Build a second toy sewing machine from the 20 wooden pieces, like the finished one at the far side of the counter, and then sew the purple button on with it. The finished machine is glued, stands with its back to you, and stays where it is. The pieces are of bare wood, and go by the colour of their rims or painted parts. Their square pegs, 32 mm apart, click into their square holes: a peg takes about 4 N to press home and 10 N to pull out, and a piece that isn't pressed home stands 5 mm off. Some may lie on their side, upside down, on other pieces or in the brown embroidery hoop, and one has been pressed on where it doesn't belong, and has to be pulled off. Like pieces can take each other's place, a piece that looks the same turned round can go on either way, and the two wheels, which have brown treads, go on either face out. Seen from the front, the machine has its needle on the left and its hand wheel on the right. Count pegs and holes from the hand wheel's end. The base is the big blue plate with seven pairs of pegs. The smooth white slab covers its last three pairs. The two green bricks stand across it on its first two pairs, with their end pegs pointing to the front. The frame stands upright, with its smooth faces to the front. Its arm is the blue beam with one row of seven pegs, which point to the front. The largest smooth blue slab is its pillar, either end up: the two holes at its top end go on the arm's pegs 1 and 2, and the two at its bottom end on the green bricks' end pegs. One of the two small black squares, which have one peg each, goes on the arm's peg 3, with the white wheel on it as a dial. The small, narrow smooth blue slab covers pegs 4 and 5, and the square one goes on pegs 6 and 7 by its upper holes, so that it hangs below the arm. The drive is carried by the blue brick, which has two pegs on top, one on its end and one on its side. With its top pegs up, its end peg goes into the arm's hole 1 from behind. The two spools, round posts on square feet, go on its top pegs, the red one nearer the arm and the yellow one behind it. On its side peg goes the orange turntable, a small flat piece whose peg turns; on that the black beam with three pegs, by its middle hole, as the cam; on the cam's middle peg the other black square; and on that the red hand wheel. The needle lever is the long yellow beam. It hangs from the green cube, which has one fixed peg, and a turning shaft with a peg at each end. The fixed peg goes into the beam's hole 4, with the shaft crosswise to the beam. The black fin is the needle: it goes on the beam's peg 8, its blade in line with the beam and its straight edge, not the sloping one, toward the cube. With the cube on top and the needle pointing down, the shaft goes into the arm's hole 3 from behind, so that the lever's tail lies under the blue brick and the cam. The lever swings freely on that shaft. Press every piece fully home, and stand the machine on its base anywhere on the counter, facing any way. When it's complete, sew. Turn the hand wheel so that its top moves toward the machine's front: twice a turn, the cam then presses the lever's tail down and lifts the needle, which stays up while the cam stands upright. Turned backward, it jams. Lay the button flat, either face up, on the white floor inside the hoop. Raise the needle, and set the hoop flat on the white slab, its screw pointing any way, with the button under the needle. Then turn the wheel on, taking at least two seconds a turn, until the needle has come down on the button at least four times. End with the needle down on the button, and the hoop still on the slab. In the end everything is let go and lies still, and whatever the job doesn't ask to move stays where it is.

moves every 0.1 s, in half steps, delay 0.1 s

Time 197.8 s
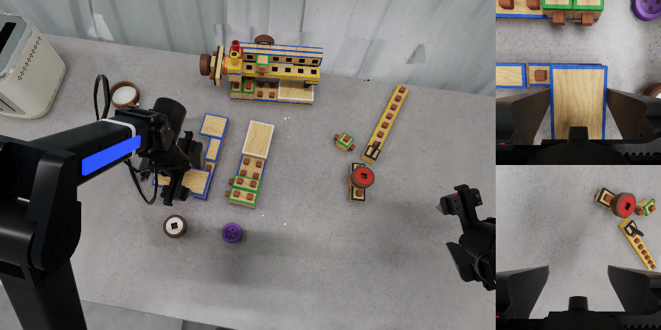C568 R588646278503591541471461588070 L468679310525597495478500402063

hold
L502502500
L502504498
L504506500
L504506500
L504506500
L504506498
L504508498
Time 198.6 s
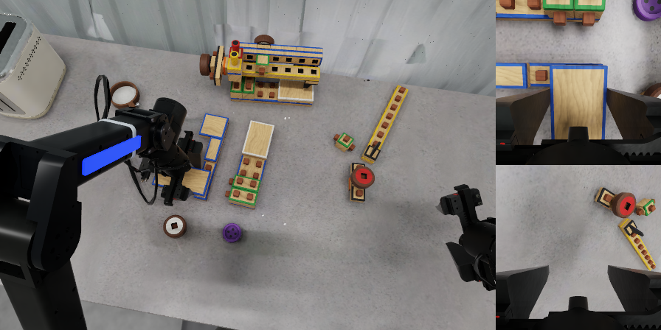C568 R588646278503591541471461588070 L468679310525597495479501402063

L504508496
L502508496
L502508498
L502506498
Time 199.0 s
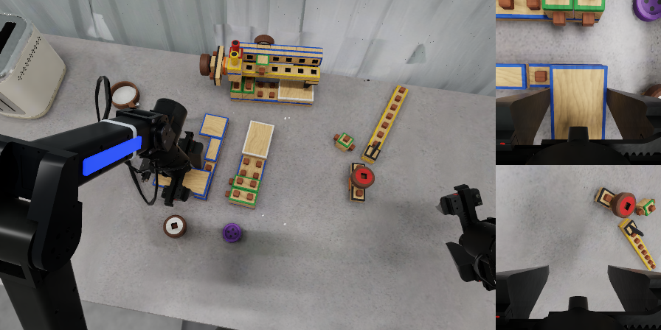C568 R588646278503591541471461588070 L468679310525597495479501402063

L502506498
L502506500
L502506500
hold
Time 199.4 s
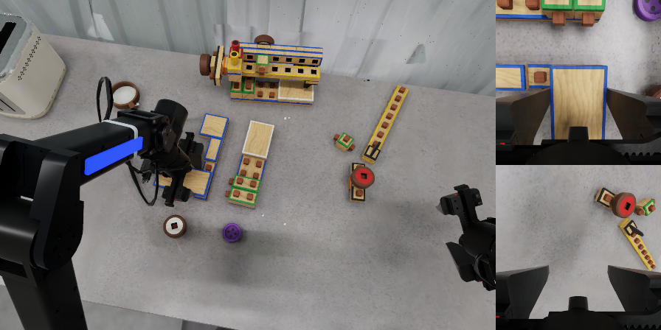C568 R588646278503591541471461588070 L469680310525597495478500402063

hold
L500502500
L500504500
L500506500
L500508498
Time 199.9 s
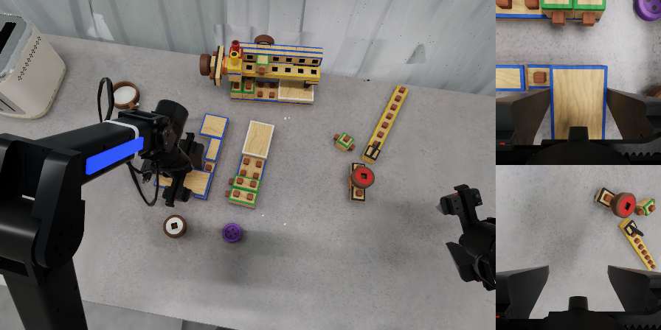C568 R588646278503591541471461588070 L469681310525597495478500402063

L500506498
hold
hold
hold
